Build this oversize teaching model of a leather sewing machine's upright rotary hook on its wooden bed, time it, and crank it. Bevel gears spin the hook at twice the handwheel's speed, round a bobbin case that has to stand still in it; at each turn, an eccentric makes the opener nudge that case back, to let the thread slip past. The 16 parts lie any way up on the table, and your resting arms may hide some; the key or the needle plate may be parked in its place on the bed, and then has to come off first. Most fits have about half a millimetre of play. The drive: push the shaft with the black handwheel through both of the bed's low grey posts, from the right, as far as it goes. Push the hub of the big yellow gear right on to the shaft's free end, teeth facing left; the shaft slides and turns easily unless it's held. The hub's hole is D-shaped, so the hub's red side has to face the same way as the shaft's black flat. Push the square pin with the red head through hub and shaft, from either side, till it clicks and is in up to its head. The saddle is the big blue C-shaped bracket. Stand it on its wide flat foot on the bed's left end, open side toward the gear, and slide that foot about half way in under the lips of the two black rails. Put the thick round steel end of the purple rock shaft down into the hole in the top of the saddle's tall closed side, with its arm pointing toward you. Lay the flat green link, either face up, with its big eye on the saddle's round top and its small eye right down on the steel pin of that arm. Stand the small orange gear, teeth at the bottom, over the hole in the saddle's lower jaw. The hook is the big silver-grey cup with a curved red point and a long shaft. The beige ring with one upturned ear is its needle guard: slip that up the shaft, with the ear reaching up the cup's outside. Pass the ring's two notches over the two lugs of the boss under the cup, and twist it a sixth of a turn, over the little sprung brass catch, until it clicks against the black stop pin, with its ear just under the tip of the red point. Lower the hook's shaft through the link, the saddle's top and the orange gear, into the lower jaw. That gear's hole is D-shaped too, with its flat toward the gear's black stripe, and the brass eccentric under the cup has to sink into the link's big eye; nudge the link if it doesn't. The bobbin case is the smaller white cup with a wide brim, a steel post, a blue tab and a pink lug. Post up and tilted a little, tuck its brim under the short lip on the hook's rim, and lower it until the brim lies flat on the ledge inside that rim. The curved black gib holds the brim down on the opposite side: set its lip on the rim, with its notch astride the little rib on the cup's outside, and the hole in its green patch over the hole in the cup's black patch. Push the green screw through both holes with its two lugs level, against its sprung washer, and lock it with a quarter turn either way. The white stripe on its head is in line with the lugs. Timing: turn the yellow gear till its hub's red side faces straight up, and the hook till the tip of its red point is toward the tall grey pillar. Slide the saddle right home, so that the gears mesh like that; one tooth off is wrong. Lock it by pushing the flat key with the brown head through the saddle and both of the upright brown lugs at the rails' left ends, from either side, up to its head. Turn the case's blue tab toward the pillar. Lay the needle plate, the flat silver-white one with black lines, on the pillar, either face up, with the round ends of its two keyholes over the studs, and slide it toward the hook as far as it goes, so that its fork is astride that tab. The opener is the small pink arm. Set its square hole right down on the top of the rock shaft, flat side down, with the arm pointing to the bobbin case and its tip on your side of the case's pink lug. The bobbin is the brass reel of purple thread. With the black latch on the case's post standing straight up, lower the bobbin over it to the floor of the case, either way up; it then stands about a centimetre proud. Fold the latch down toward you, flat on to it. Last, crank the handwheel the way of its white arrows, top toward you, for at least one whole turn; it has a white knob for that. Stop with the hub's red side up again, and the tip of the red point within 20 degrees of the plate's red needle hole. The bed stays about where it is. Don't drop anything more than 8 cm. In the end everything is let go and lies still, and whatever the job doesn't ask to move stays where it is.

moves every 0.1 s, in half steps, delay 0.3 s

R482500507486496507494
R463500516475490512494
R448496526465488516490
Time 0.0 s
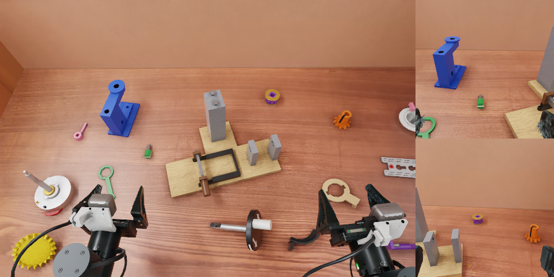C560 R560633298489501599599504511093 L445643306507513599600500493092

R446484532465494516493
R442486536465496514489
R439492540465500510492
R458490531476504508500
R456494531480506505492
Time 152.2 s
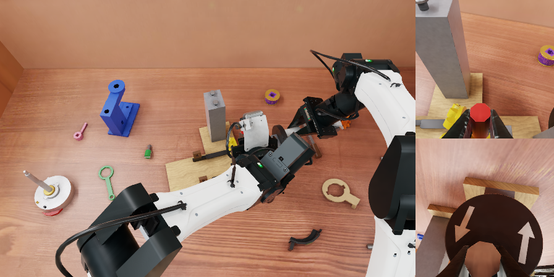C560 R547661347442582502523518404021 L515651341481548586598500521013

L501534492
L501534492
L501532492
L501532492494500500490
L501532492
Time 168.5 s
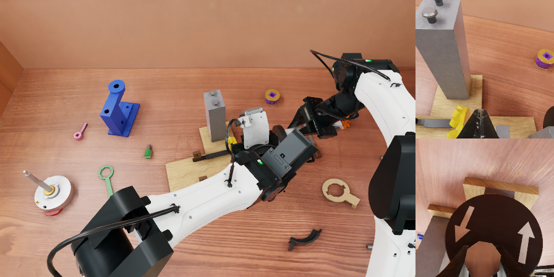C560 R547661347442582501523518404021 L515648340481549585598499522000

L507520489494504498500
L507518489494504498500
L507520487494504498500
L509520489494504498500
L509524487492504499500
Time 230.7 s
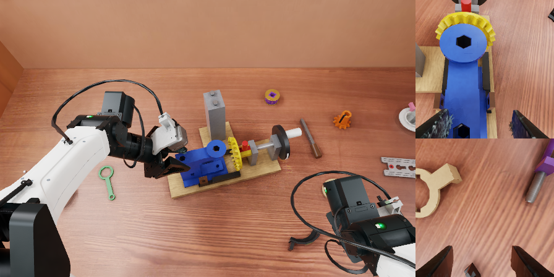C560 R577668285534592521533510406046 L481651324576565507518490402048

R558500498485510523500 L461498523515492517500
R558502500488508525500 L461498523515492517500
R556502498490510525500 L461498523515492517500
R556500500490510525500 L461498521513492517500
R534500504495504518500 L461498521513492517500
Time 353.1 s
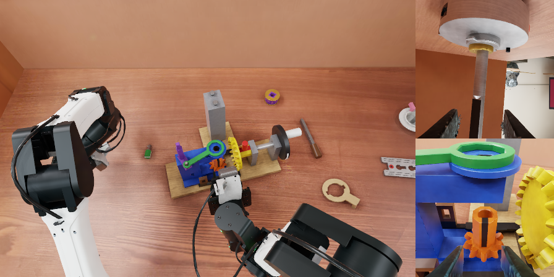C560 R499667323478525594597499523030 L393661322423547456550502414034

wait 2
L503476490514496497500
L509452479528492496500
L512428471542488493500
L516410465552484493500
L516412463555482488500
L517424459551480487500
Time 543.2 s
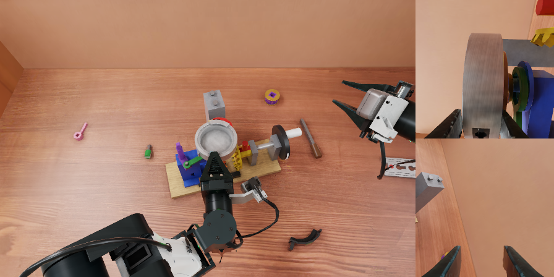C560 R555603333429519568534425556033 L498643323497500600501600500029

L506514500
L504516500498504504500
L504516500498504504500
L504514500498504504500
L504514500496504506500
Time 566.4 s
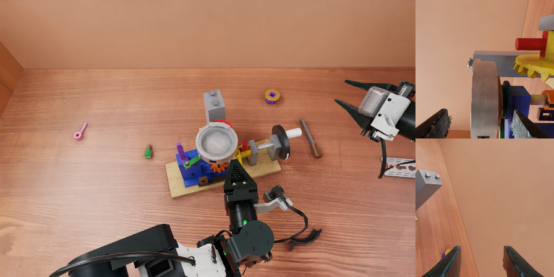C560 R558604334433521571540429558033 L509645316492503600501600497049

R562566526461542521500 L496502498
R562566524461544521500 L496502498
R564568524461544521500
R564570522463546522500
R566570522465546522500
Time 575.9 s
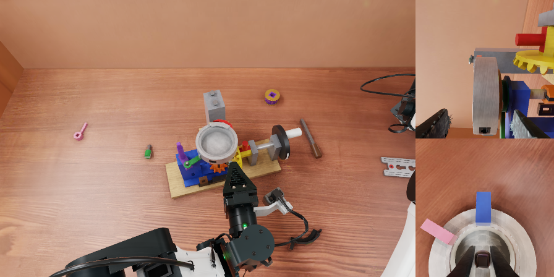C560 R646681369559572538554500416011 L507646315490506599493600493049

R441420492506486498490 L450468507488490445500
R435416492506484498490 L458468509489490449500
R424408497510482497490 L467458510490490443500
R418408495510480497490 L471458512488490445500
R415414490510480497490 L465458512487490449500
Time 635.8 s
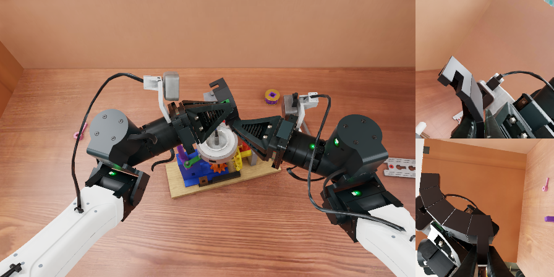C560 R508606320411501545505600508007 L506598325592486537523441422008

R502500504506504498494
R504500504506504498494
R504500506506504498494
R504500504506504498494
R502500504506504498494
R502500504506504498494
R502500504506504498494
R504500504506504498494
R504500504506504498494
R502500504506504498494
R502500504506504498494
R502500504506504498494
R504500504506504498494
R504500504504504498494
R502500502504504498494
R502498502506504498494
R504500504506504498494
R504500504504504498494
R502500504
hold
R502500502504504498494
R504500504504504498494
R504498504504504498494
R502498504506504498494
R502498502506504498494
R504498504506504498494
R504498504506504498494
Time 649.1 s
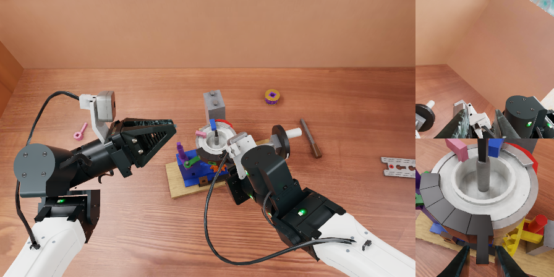C560 R506645319459561568586501551020 L482596315592486536521441422020

R498498498
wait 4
R502494494 L489526509496486500500
R505488488 L477554518492474501500
R507486487 L473560520494472500500
R515474477 L468582526490466503505
R520460467 L464592528486460505505
R516460469 L468580524488464505500
R530452474502504502500 L466580524493462509500
R550454475498506496500 L462588527491460513500
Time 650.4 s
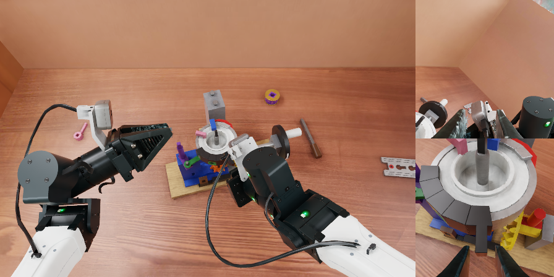C560 R508644316460563567586501551020 L478605318586489549532436430024

R543454483500506498500 L467582522489466513500
R548434495506508500500 L469576520491470515500
R556428498504508498500 L469572518491470517500
R566418500504510496500 L469582516487470519500
R564408502506510498500 L467584516487470521506
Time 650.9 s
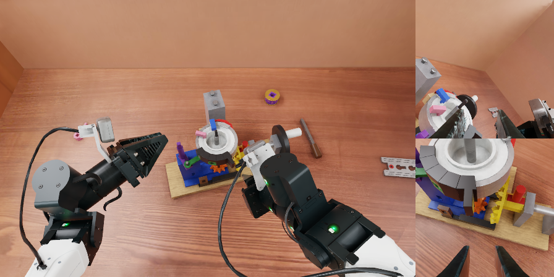C560 R516641309465568564587499549020 L472616322576497565547434441024

R564410498504508498500 L467582516487470523506
R564414498504506498500 L469584514488472525500
R564416496504506500500 L469586512486474527500
R566416494504506500500 L471588510484474527500
R564420492502504498500 L473588510484476527500
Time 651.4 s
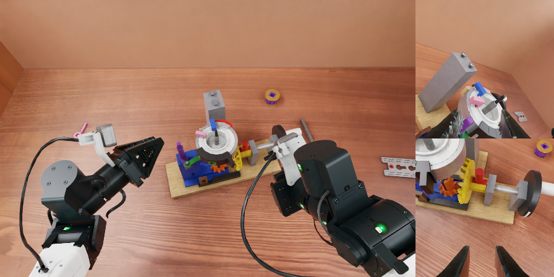C560 R533632308476574563591495540020 L467627325564509577563436456030

R538434497506500500500 L469600512480476533500
R510450501510496503500 L469610510474476538500
R498466498508494503500 L467612510473476542506
R498468498506496504500 L465604512477476544506
R500468498506498504500 L463596514477478548505
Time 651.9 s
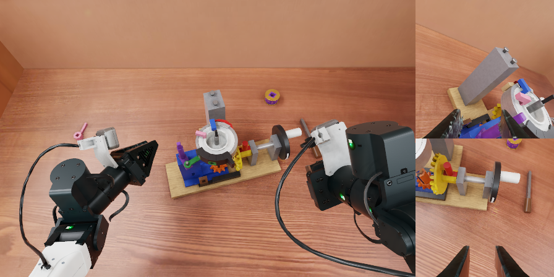C560 R544624307482577561593494536020 L460639329548527584578443473030

R500468500508500503500 L461592515477480548500
R500468500508500503500 L461582519477484550500
R500468500508500503500 L463574518479486549500
R500468500508500503500 L475552512484492537500
R500468500508500503500 L476548508486494535500
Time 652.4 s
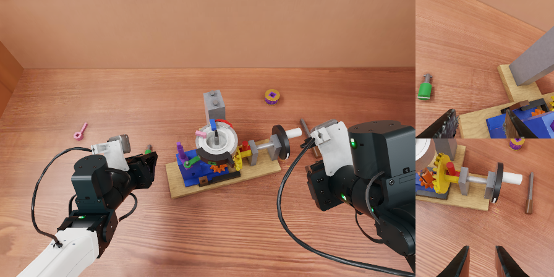C560 R544624306481577561593494537020 L454657331528551582592461493037

R500468500508500503500 L478546507486496533500
R500472500506500504500 L480552505482496533500
R500482498 L486542501486498527500
R500494498 L488534501490500525505
L490530501489500523505
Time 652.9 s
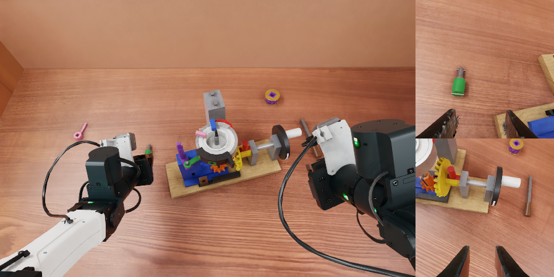C560 R544621306480575563593494537020 L449666334512563577598479501037

L494532498487502521500
L494532496487502519500
L496530496489502519500
L496532496489502519500
L496532496489502519500
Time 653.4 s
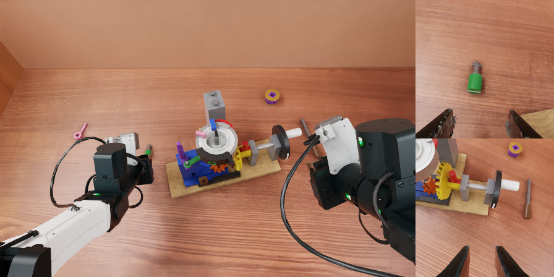C560 R544620306479575563593494537020 L446670336505567574599489504042

L498526494491502515500
L500520494493502511500
L504516494493502509500
L503516492493504509500
L505516492494504506500
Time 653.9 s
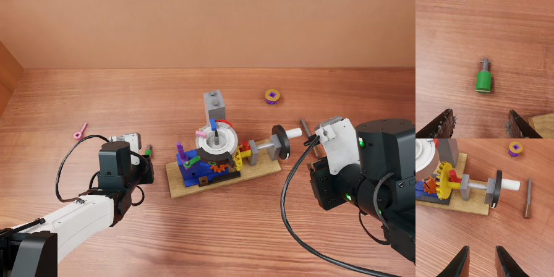C560 R544620306479575563593494537020 L445673336500570572600495505042

L505518492494504506500
L503518492494504506500
L505518492494504506500
L505516492494504506500
L505516492494502506500
L505516492494502506500
L505516492494502506500
L505516492494504506500
L505516492494504504500
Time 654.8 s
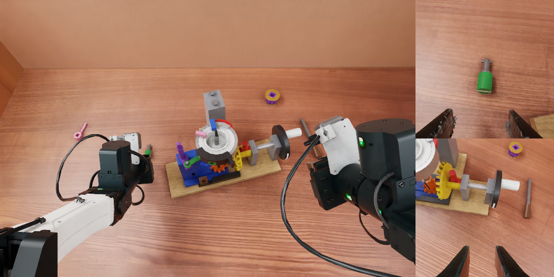C560 R544620306479575563593494537020 L445673336499570571600496505042

L501514492494502504500
L501514492494502504500
L501514492496502504500
L502512494496502504500
L502512494496502504500
L502512494496502504500
L502512494496502504500
L502512494496502504500
L504512494496502504500
L504510494
L502506494
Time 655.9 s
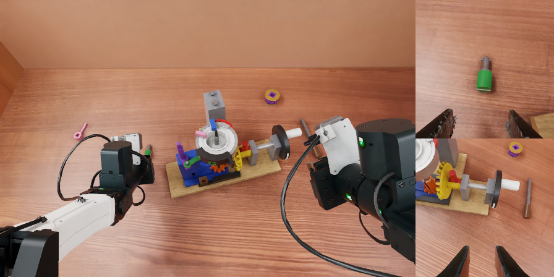C560 R544620306479575563593494537020 L445674336499571571600497505042

L500506494
L500506494
R475488510498502498500 L495482484494504502500
R449476519496504498500 L488460475492508505500
R430470531494506498500 L484428475496510504500
R456490525492510499500 L490426499508510501500
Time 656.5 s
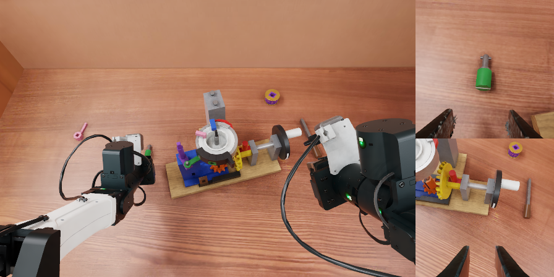C560 R543619306479575563593494538020 L445675334498573568600499504042

R457492523494514496505 L490426497506510500500
R447490520494514496505 L491434483498512500500
R429482525496514496500 L489422479498514500500
R425488521498516496500 L489406485504516500500
R425490517500516496500 L489408483504516500500
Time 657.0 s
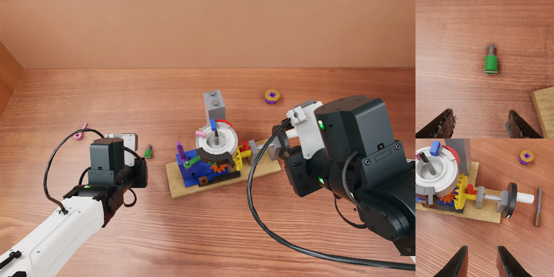C560 R530613310478577560592495539025 L442666328498579562600503499042

R427492513502518496500 L491414481504516498500
R427496511504518496500 L493414478504516498500
R422500505504516496500 L492414476502518498500
R424502503504516496500 L493414478504518498500
R422510503508518497500 L493414478504518496500
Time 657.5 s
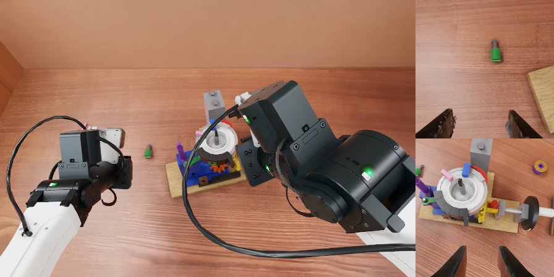C560 R512608312481578560593495537025 L439650323502581559600504492042

R422520503510518497500 L492414476504518496500
R422528503510518497500 L494414476506518496500
R424538509512520499500 L494414476506518496500
R427548511514520499500 L496416472506518496500
R433554513514520499500 L496416474508518495500
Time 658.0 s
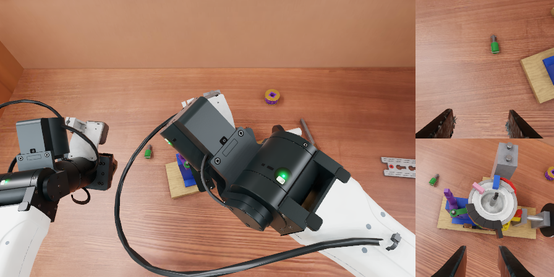C560 R495609310484576563594493533025 L436635317507583555599503484042

R441566514514520497505 L496418474508518495500
R449576515514522497505 L496418474508518493500
R459588515514522495500 L496422476506518494500
R470606508514522493505 L501450488506516494500
R476616504513520491505 L506474498506512496500
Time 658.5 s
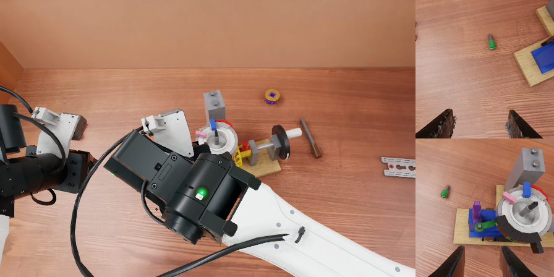C560 R479617311486570570597494525030 L433618310511583554597501478042

R482618499513520489500 L510492499504508496500
R484618499513520491500 L508496499502506494500
R486618497516520493500 L508496497502504494500
R490618495516518493500 L508496497502504494500
R486614499515518491500 L506496498502502494500
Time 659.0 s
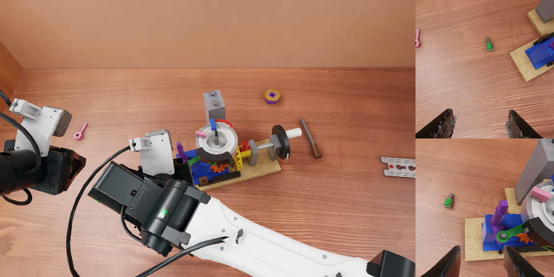C560 R471633313491564576599495515034 L432613309514582555596502473042

R480610507515516491500 L506496498502502494500
R477606512516516493500 L506496498502502494500
R471596520516514495500 L506496498502502494500
R464582528516512495500 L506496498502502494500
R456566537516512499500 L506496498502502494500
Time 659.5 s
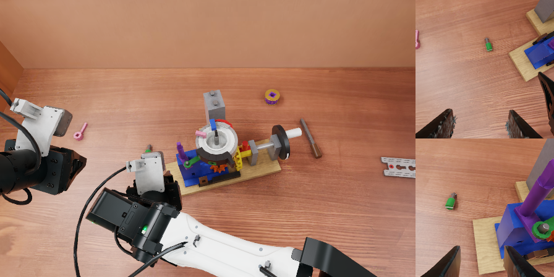C560 R463652315497557582600496507034 L433613309515582555596501472042

R453556541516510501505 L504496498
R453558543516510501505 L504496500
R459560541514508497500
R478552532510508493500
R490550529510508493500
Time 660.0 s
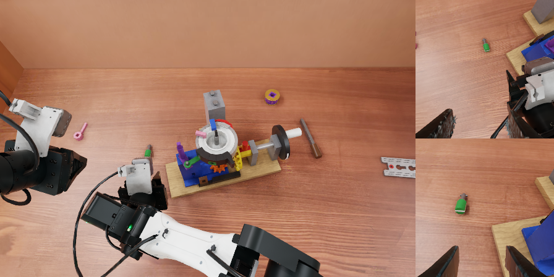C560 R452662322497551586600500503039 L433612309517582555596499471042

R492544527510508495500
R494546524510506493500
R497550520507506491500
R501546518507506491500
R503542516507506491500
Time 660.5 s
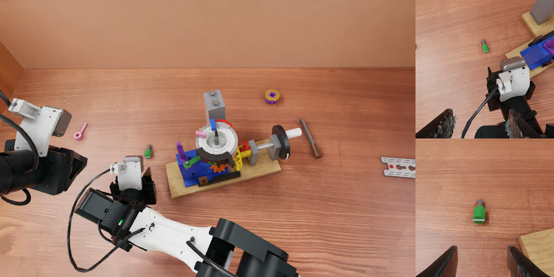C560 R446669327498547588600503501039 L433612309518582555596499471042

R503538514505506492500
R503538512505506492500
R505538512506506494500
R507542512505506492500
R511538509505504492500
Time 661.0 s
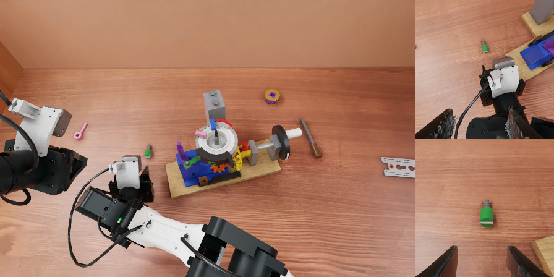C560 R443672330498546589600503501039 L433612309518582555596499471042

R513532507505504492500
R514530503503504490500
R518532501501506488500
R516532501501506490500
R514532501503506490500
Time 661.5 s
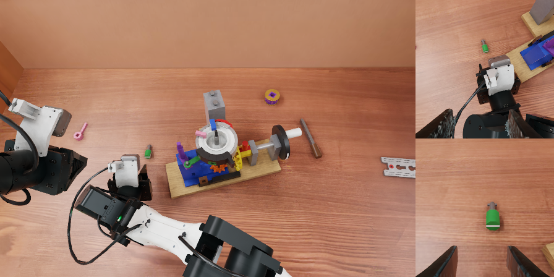C560 R442673331498545589600504501039 L433612309518582555596499471042

R514532501503506492500
R516534501503504490500
R516534499503504490500
R516534499501504490500
R518536499501506490500
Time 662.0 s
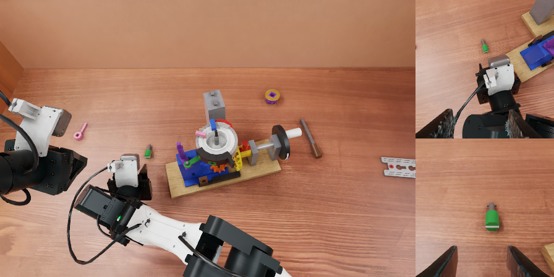C560 R442673331498545590600504500039 L433612309518582555596499471042

R518536499501506490500
R518536499501504490500
R516536499501504490500
R518536499501504490500
R516536499501506490500
R516536499501506490500
R516534501501506490500
R516534501503504492500
R516534501503504492500
R518536499501504490500
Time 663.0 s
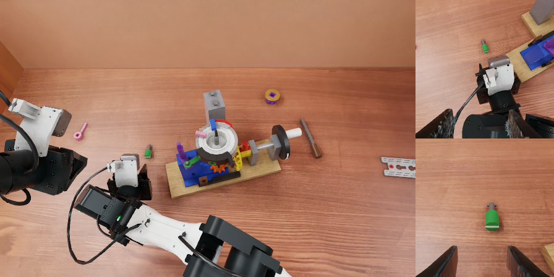C560 R442673331498545589600503501039 L433612309518582555596499471042

R520538499501506488500
R520538499501506488500
R520538499501506488500
R520538499501504490500
R518536499501504490500
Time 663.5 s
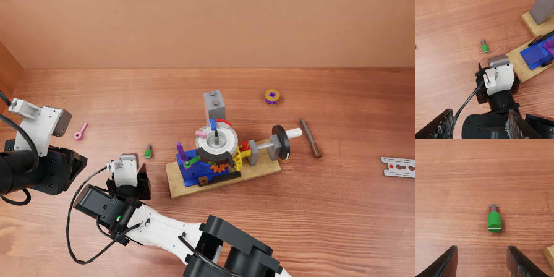C560 R442672331498544590600504501039 L433612309518582555596499471042

R512526497501504492500
R506514498500502496500
R506514500
R506514500
R506514500
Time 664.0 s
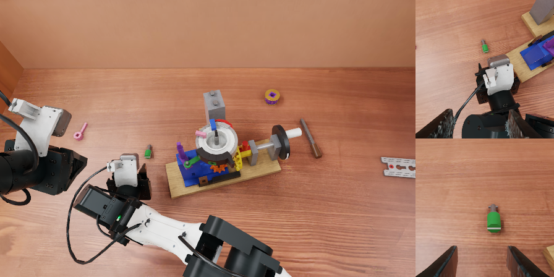C560 R442672331498544590600504501039 L433612309518582555596499471042

R506514500
R508514499
R506514500
R508514499
R506514500
R508514499
R508514499
R508516499
R510518499502502494500
R512522499502504494500
R512524499502504494500
R514526499502504494500
R516528499501504492500
R516530499501504490500
R518532499501504490500
R518534499501506490500
R520536499501506490500
R520536499503506490500
R518536499503506490500
R520536499501506490500
R518536499501506490500
R518536499501504490500
R518536499501504490500
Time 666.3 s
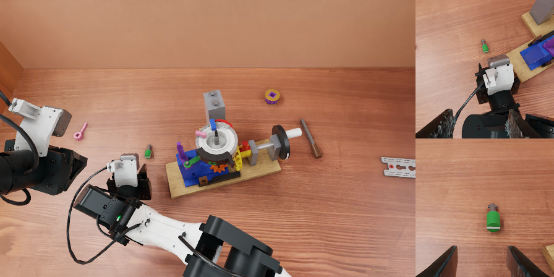C560 R442672331498544590600504501039 L433612309518582555596499471042

R518536499501504490500
R518536499501506490500
R518536499501506490500
R518536499501504490500
R518536499501504490500
R518536499501504490500
R518536499501506490500
R518536499501506490500
R518536499501504490500
R518536499501504490500
R518536499501504490500
R518536499501506490500
R518536499501506490500
R518536499501504492500
R518536499501504490500
R518536499501504490500
R518536499501506490500
R518538499501506490500
R518536499501504490500
R512524499502502494500
R506514500500502496500
R506514500
R506514498
R506514500
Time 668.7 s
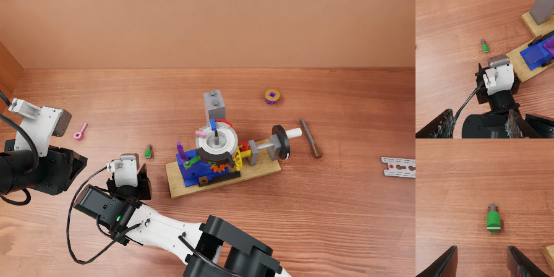C560 R442672331498544590600504501039 L433612309518582555596499471042

R506516500
R506516500
R506516500
R508516499
R508516499
R508516499
R508516499
R508520499
R510522499
R512524499502502494500
R512526499502504494500
R514528499501504492500
R516532499501504492500
R518534499501504490500
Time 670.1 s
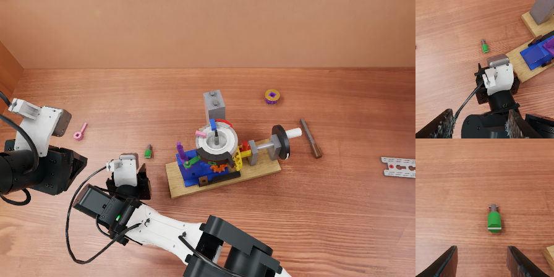C560 R442672331497544590600504501039 L433612309518582555596499471042

R518536499501504490500
R520538497501504490500
R520542497501504490500
R520542497501504488500
R522544497499504488500
R520544497499504488500
R520542497499504488500
